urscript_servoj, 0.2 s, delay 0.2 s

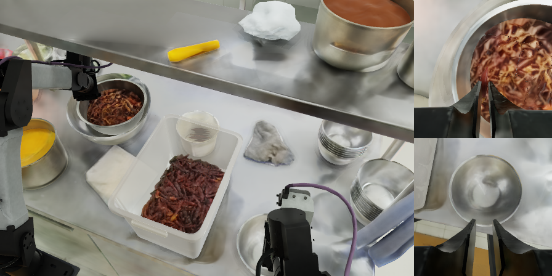R joints 32 49 25 -21 14 14, 222 -202 207, 71 16 -68, 21 -98 0, 21. L joints 16 129 87 -5 -16 -11, 514 491 136, 55 45 -70, 57 -82 -7, 9. Camera -61 -153 872, 58 23 -78, 37 -93 0
servoj([0.5519, 0.8466, 0.4304, -0.3655, 0.2415, 0.2374]) # right
rq_move(192) # right
servoj([0.2812, 2.2501, 1.5203, -0.0902, -0.2794, -0.1879]) # left
rq_move(229) # left

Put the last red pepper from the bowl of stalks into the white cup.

rq_move(189) # right
servoj([0.2755, 2.2193, 1.4738, -0.0249, -0.2740, -0.1648]) # left
rq_move(238) # left
